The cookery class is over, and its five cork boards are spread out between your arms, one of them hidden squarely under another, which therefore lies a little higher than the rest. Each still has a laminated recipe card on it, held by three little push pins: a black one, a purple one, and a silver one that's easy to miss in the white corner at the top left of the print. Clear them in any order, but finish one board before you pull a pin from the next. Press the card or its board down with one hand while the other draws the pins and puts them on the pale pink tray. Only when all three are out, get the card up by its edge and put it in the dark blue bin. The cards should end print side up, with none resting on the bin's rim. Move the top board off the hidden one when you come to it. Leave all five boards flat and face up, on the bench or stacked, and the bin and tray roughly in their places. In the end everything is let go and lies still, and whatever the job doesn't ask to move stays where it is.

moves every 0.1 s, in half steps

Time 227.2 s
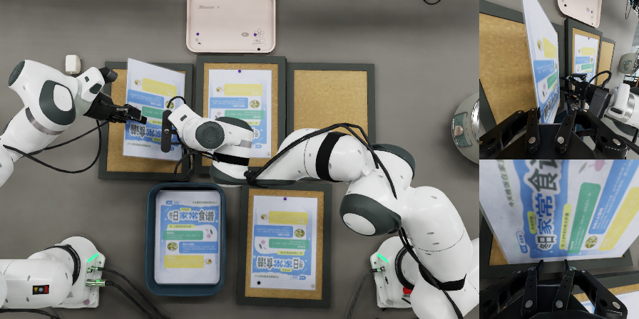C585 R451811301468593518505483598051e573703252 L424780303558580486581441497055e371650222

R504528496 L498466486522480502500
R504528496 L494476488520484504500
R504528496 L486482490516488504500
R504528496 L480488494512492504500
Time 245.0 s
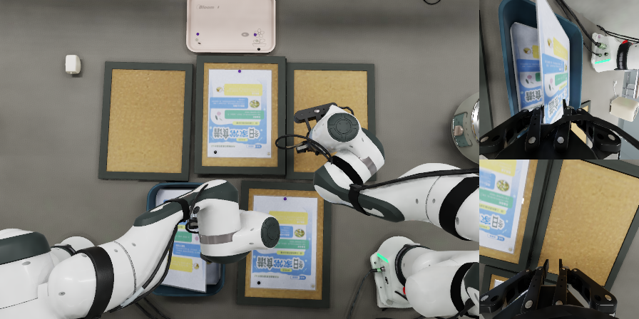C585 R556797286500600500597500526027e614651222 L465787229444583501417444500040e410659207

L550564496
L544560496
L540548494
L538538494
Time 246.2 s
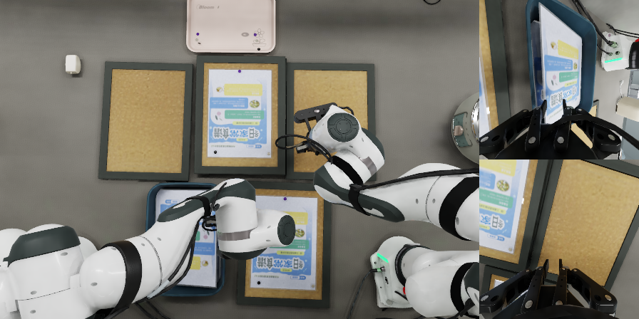C585 R556797286500600500597500526027e614651222 L476793230445584501416445500040e419666209

L532472488498498508500
L538466488498498506500
L538468486498498506500
L534474486498498506500
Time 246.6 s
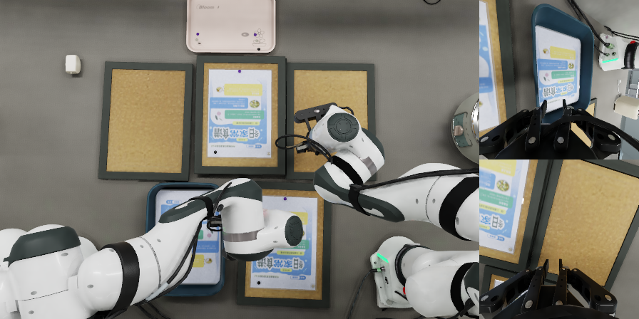C585 R556797286500600500597500526027e614651222 L480788231445584501416445500040e419666209

L524486486498498508500
L516496486498498508500
L512504486496498508500
L510506486496498508500
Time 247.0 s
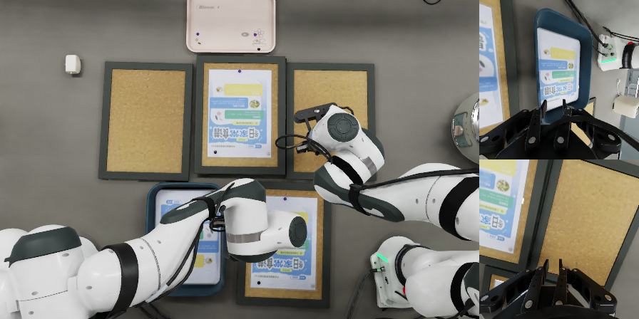C585 R556797286500600500597500526027e614651222 L481786231445584501416445500040e419666209

L510506486496498508500
L510504486496498506500
L512504488
L512502492
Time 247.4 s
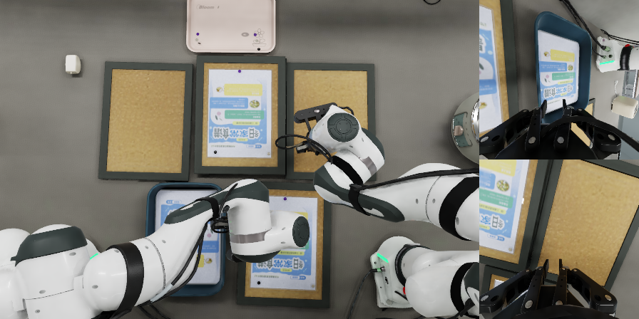C585 R556797286500600500597500526027e614651222 L482787229443582500418443500040e421668209

L508500496
L504498500
L500496502
L498496504
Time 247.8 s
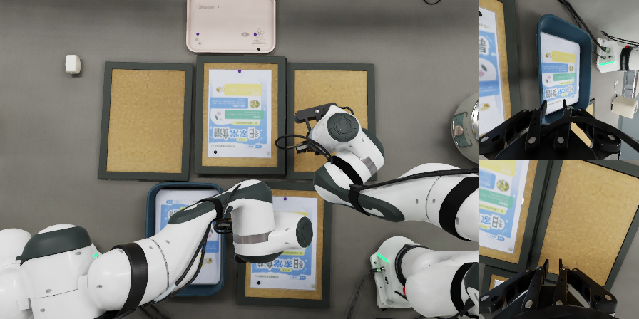C585 R556797286500600500597500526027e614651222 L483787228443582500418443500040e422669209

L496496504
L496498502
L496498502
L496498500
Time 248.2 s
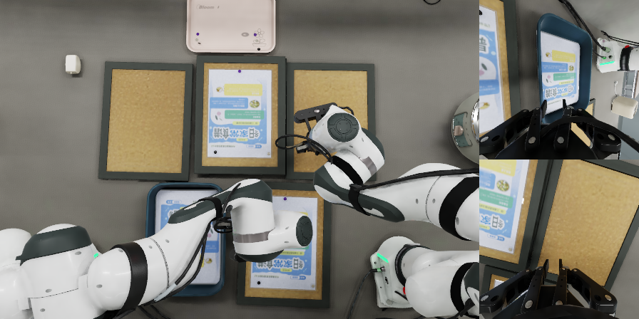C585 R556797286500600500597500526027e614651222 L483787229443582499418443500040e422669209

L496498500
L496498498
L496498498
L496498494502496500460
L498498492504492498460
L498498482510480496460
